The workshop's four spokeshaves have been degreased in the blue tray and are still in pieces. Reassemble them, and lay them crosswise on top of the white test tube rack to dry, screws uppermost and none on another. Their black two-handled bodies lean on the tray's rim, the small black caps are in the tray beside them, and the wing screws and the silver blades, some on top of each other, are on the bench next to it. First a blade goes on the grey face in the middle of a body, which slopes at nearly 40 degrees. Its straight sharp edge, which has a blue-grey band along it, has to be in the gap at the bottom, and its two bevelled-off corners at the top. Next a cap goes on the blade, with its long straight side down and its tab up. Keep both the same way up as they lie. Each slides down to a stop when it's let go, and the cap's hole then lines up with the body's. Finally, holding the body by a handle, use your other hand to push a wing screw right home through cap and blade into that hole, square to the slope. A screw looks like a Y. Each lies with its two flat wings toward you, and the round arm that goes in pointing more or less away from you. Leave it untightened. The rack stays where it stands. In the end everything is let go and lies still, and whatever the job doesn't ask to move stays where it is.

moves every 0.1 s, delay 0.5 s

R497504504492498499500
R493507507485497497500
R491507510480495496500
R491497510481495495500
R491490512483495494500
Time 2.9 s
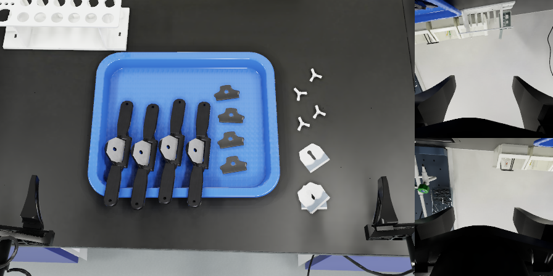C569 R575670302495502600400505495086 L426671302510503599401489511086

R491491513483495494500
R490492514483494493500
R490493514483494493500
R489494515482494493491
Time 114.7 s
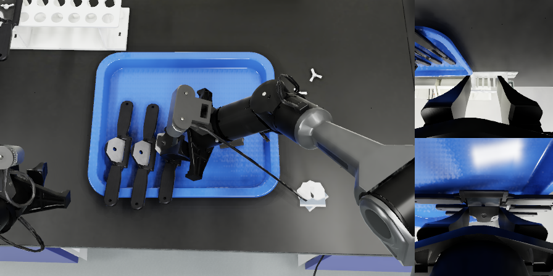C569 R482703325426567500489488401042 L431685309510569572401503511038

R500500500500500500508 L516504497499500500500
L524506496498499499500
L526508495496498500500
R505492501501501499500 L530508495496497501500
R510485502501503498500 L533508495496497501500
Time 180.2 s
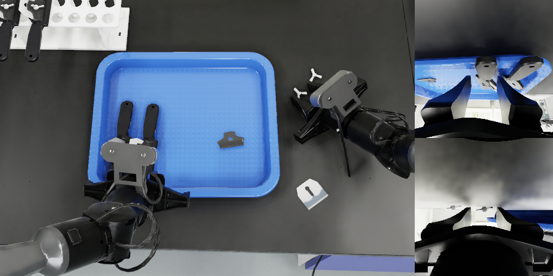C569 R544709355445549568424505435037 L473703311509577563401503511038

R501504498
R501503498
R501503498
R501503498
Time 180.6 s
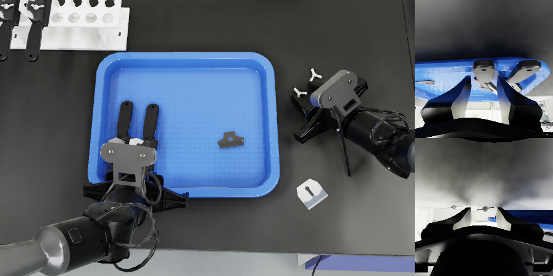C569 R544709355446548569424506436037 L472704310509578562401502511038

R501503498
R501503498
R501503498
R501503499
R501502499
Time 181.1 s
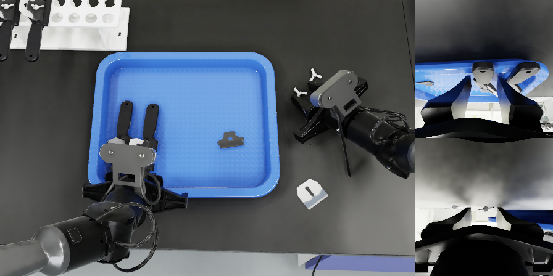C569 R545709355446548569424506436037 L472704310508578562401503510038

R501502499
R501502499
R501502499
R501502499499501500475 L500500500500500500461
R501502499499501500475 L500500500500500500461
R501502499499500500487 L500500500500500500477
R500502499499500500489 L500500500500500500477
R500502499499500500489 L500500500500500500477
R500502499499500500489
R500502499
hold
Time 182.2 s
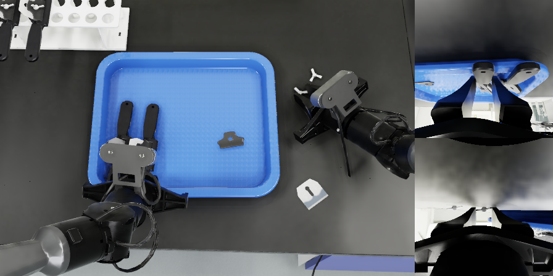C569 R545709355446548569423506436023 L472705310508578562401503510023

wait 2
R499491499 L500490500
R498482499 L500480500
R491471498497506501490 L504469506501505499490
R483460499497512503490 L509460513503510497490
R473453500496516508490 L516462522504517496490
R468449502497518512490 L521469527505522495490
R467450503496518515490 L524475529506524494490
R466450506497517516490 L528475529507524492490
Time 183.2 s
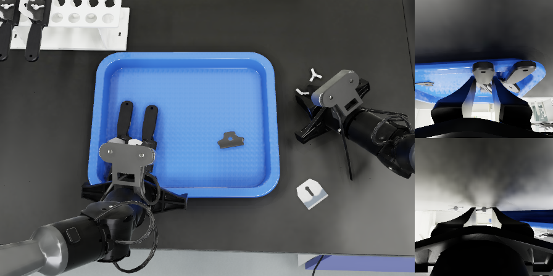C569 R546709354448552568422504437023 L471703309508579560401502510023

R467450507497516518504 L529475528507522491490
R467452506496515519500 L528475527507521491490
R468453505496514520500 L528474526507519491490
R468453505496513520500 L527473527509517490490
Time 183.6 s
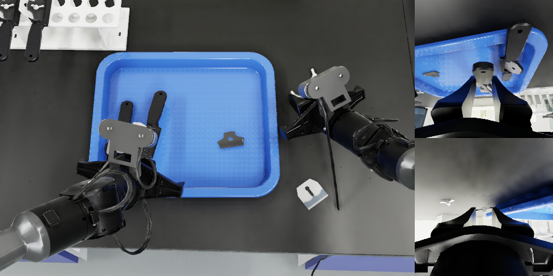C569 R541703350461561569412496453023 L472696315516580558403501525023

R469453505496512520500 L527471529510516489490
R470453505495512520500 L526469532511515489490
R470454504495511520500 L526467535511515489490
R471454503494510520500 L525466536511515489490
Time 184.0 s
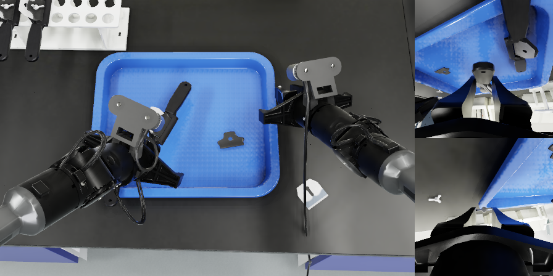C569 R534697349468566569405480475023 L476695321530581551411504546023

R471454503495509520500 L524465537511517489490
R472455504495509520500 L524464539511519489490
R472456504494508520500 L525463540511519490490
R473457504493508519500 L524463539510519490490
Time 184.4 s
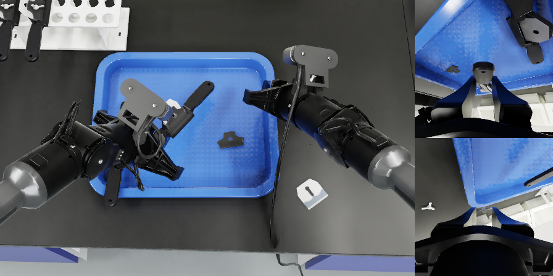C569 R527692349470571564407463498023 L480694326542580543422507562023

R474459504492508519500 L522464534509516490490
R475461504492508519500 L521464530508515490490
R476464504491508518500 L517466521507508490490
R478466505490508518500 L513468514506502490490
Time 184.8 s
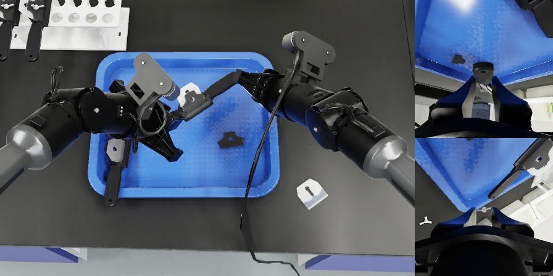C569 R521686347467575557416449518023 L486691335555577532440510579023

R481469507489508518500 L511468509506498491490
R482471507488508517500 L511468509506497491490
R483475508488507516500 L511467509506496491490
R485478508488507515500 L511468509506496491490
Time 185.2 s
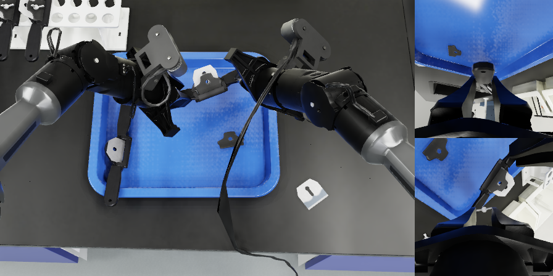C569 R515680346460578548429440537023 L490690343564574520459510591023

R488479508493505512500 L509471507505497492490
R490480508495504511500 L506477506504497494490
R490481508496503510500 L504486504503498496490
R490482508495503510500 L501494503
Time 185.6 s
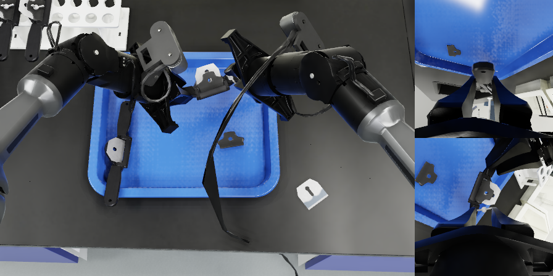C569 R510678346453580537442440556023 L491689344565574519462510592023

R491481506497503509500 L501497501
R492482504500501507500 L501498499
R493482502502500505500 L501498499
R493482502503499504500
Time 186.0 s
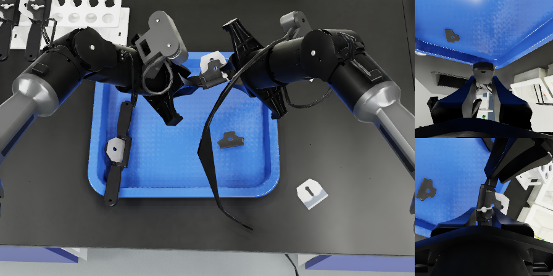C569 R508679348448581528452445568023 L493683346569569523461509592023

R493481501504499503500
R493482501504499503500
R494483501504500503500
R494486501503500503500
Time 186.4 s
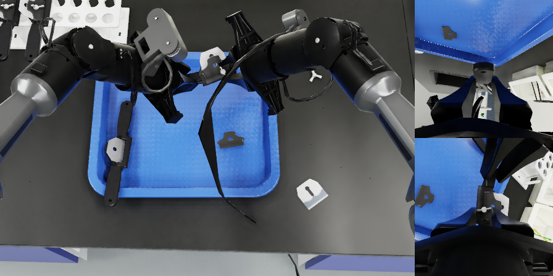C569 R508679349445580525457448574023 L493683347569568524460508591023

R496488500503500502500 L500503499
R497490500503500502500 L500503499
R499492501 L500503499
R500495501 L499503499
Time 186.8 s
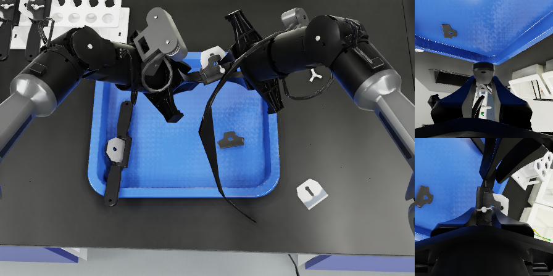C569 R507678350444579524457447574023 L493682347570568525460508591023

R500498502 L499503500
L499503500
L500502499
L500502499
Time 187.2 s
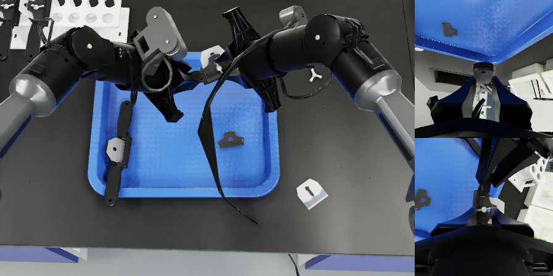C569 R506676349443578525458446573023 L494681347570567525460508591023

L499502499
L499502500
L499502500
L500502499
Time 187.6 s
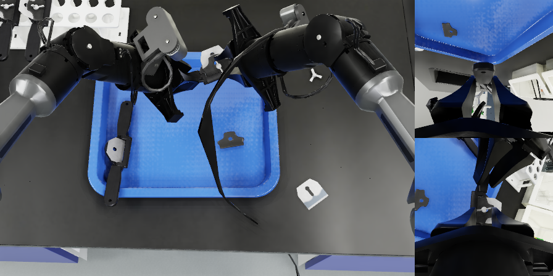C569 R506675350442577526459445572023 L494681347570567525460508591023

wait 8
R500502501497500499500
R500503501495500498500
R500505502495500498500
R501510501495500498500
R502511500496500498500
R502509500497500498500
R502506499498500498500
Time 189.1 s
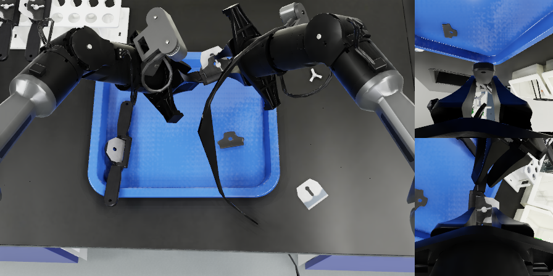C569 R506674350442577527459444572023 L493682347570567525460508591023

R502506499
R503506499
R502505499
R502505499
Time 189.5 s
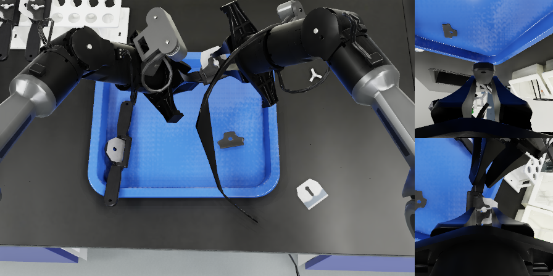C569 R505675351442578525459446573023 L493682347570567525460508591023

R501504499
R501502499
hold
hold
hold
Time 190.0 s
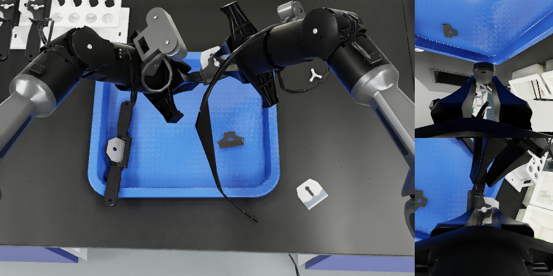C569 R505675351443578525458447574023 L493682347570568525460508591023

R500501501
R500502502
R500503502
R499503502
R499502502
R499501502
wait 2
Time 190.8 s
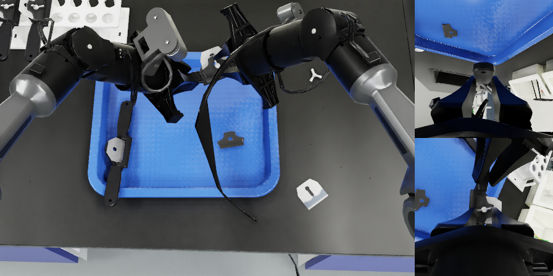C569 R506676351444579524458448574023 L493682347570568525460508591023

hold
R499499500
R498498500
R498500501
R497501502
R497502502
R497503502
R497502502
R497502502
R497502502
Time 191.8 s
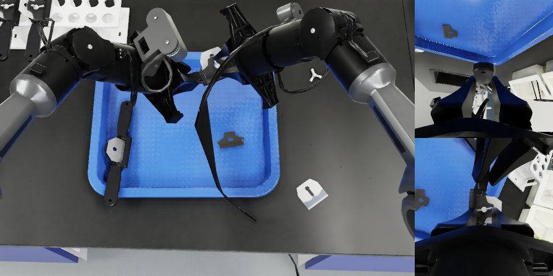C569 R505677351444579523458448574023 L493682347569568524460509591023

R497502502
R498501501
R498501501
R498501501
R498501501
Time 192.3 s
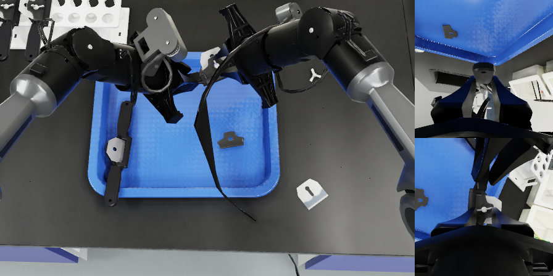C569 R505678351444579523457448574023 L493682347569568524460509591023

hold
hold
hold
hold
R500499499500499501514
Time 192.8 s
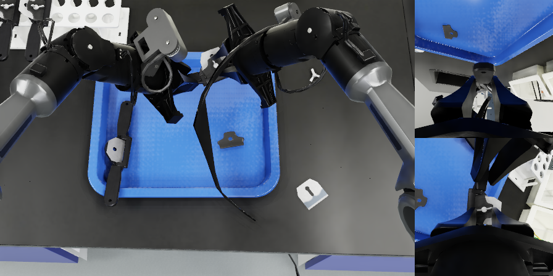C569 R505678352444579523457448574023 L493682347569568524460509591023

R500499499500499501508
hold
hold
hold
hold
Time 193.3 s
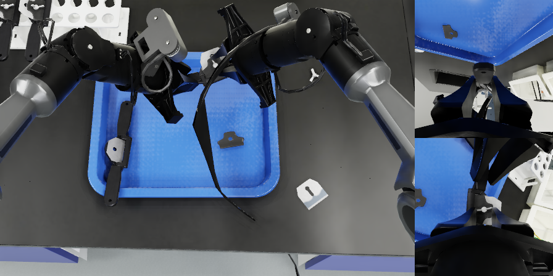C569 R505679352444579524457448574025 L493682347569568524460509591023

hold
hold
hold
hold
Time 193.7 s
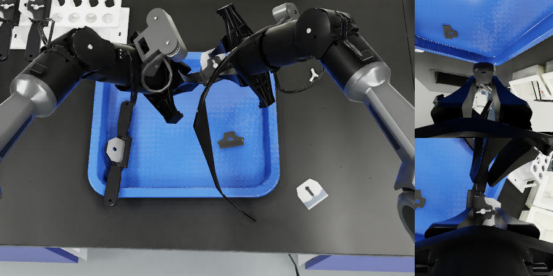C569 R504679352443579523457447574031 L493682347569568524460509591023

hold
R504493494
R508486489499500499500
R514487482502494495500
R519492476504490490500
R522504475506485487500
R522513476506483485500
R522519478506481484500 L491500504500495501490
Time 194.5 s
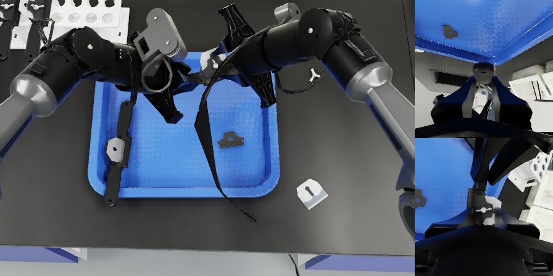C569 R505678352443579523458447574031 L493682347569568524460509591023

R521520479506481484500 L481500507500491501490
R521520479505480484500 L470500510500485501490
R520520478505480485500 L461502513500480501490
R520521477504480485508 L456501515500477502490
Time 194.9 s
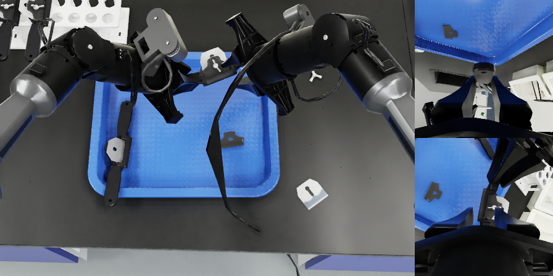C569 R510675345447582521446448566031 L493682347569568524460509591023

R520522477503479485508 L455501516501476502490
R520522477502478485509 L455500517501477502490
R520522477502478484505 L455500517502477502490
R520522477501478484508 L454500518502477502490
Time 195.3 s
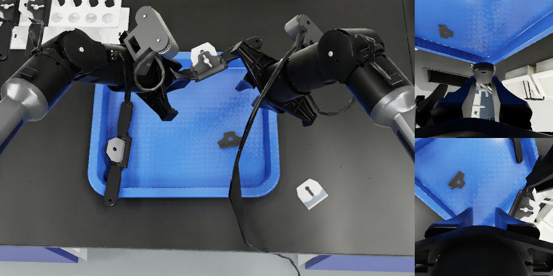C569 R517680338456588517426453549031 L488681348567568531451508587023

R520522477500478485506 L453500518502476502490
R521523477499478485508 L452499519502476503490
R522523476499477485506 L452499520503476503490
R522523476498477485507 L453499522504476503490
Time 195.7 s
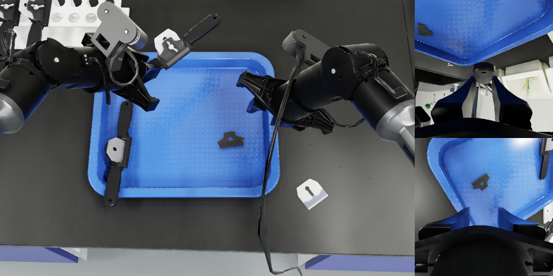C569 R523685331464592513412462529041 L475680352556568546431508572023

R523523477497477485500 L454498523504476503490
R523523477496477485500 L456498526505477503490
R523523477496477484500 L457497529505477504490
R523524477495476484500 L463496533506479504490
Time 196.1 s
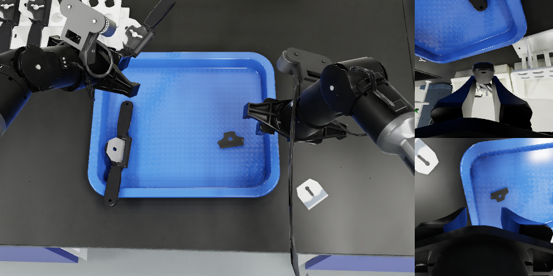C569 R529690325473596508404473507051 L462680356542569558415508552023

R522523478494478485500 L469497534507482504490
R518519483494484488500 L478498528507489504490
R517518485494485488500 L484497525506493504490
R517518486493485488500 L487496524507495505490
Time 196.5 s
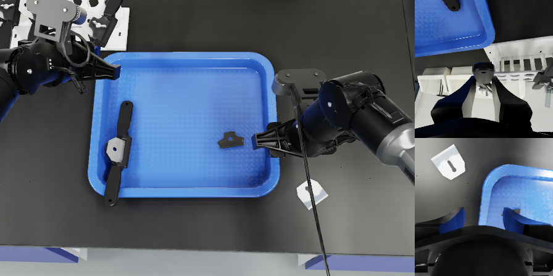C569 R534694319483598504403484483056 L449680359525571566404508527023

R517519485492486488500 L488495523507496505490
R516518486492489489500 L490495519506498505490
R515519487492490489500 L494495516506500504490
R515519487492491489500 L495495514505502505490
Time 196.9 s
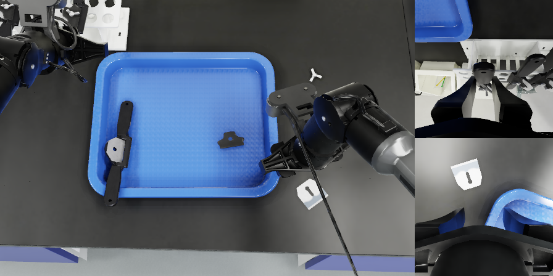C569 R538699314491600500407492464056 L441681365510571569400507507023

R515519487492490488500 L495495512505502505490
R515519487491490488500 L495495512505503505490
R516519487491490488500 L495495511505503505490
R515517488492493490500 L496494511506503505490
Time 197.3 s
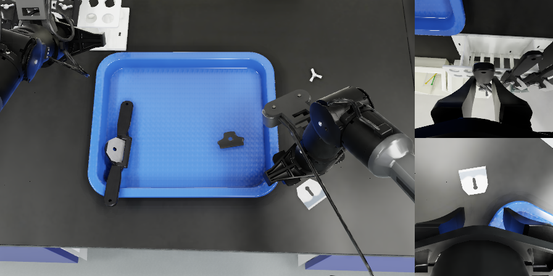C569 R540700312495600498412495453056 L438682368505571570400507500023

R514514489493495491500 L497494510505503505490
R513512491493497491500 L498495508504502503490
R513512491494497491500 L499497505502501502490
R512511491494497492500 L500499502
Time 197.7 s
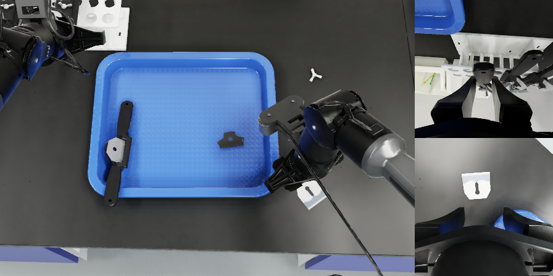C569 R540703311500600496416498446056 L438682369504571570400507499023

R512511492494497492500
R511509493495498493500
R507505494496499495500
R504502496498500497500
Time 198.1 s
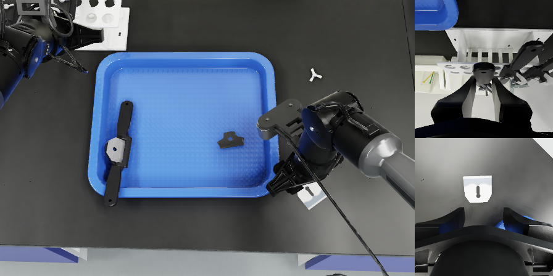C569 R541704310501600495417498444056 L437681371503568573400503502023

R502501498
hold
hold
hold
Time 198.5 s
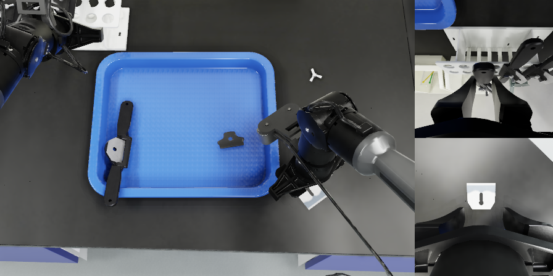C569 R543706309507599491419500442056 L437681372503568573400502502023

R503503497504500503500 L500507500
R505505495507500506500 L500513499
R504504498508500506500 L500513499
R501502503509500507500 L500516497
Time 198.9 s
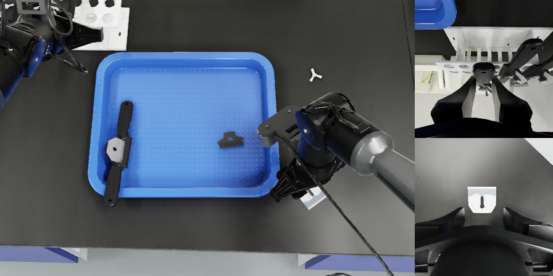C569 R544707308509599490419501442056 L437681372503568573400502502023

R500503504509500507500 L500516497
R499502504508500507500 L500514497
R497502505507501506500 L500513497
R496503506505501505500 L500512497
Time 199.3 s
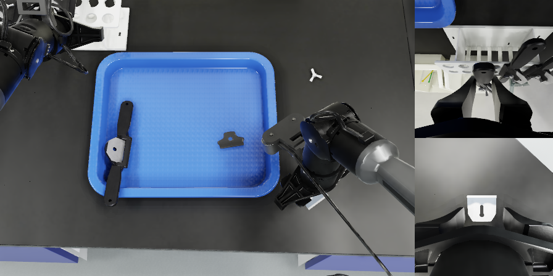C569 R546709305508599491419501442056 L437681372503567574400503501023

R495503507504501504500 L500510496
R495503507504501503500 L500508496
R495504507504501503500 L500506496
R495506507503501503500 L500506496
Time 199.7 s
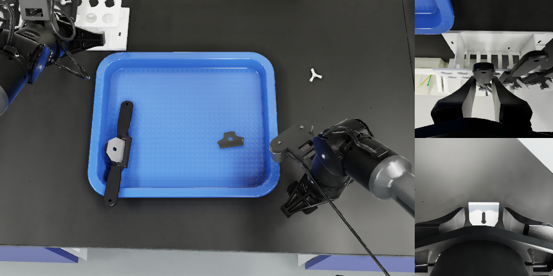C569 R548710304504600497419502441056 L437685372503567574400503501023

R495504507503500503500 L500506496
R495503507503500503500 L500506496
R495503507503501503500 L500504497
R495503507503501503500 L500502498
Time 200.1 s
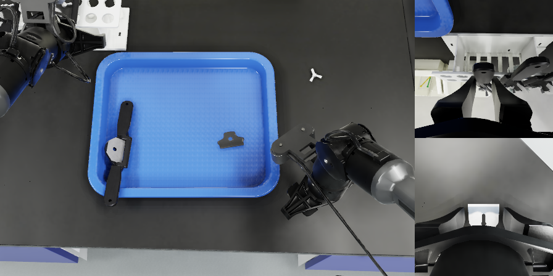C569 R548712304503600498419501442056 L437686372503567574400503501023

R495503506503501503500 L501501499
R495503506503501503500
R495503506502501503500
R495503506502501503500
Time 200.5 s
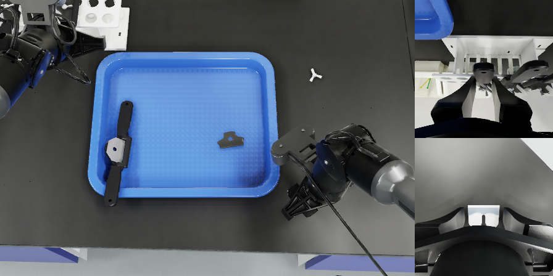C569 R548712304503600499419501441056 L437687372503567574400502501023

R496503506503501503484 L500503499499500500516
R496503506503501503484 L499504498498500500516
R497503505502501502491 L499504498498500500513
R498503502 L499505497
R500493500500499500500 L498505497
R501484498499499499500 L498505497
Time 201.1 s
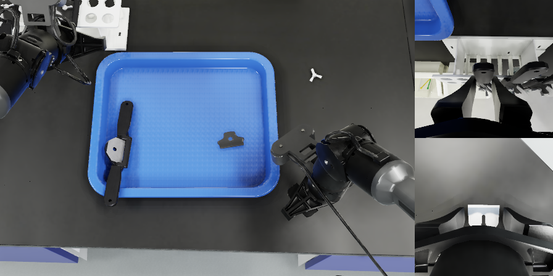C569 R548712304502600499419501441052 L437687372503568574400502501024

R495471498499496501506 L498496493
R488458500500493504500 L498488489
R475459504503489507500 L498481481
R465467506504488509500 L497477476
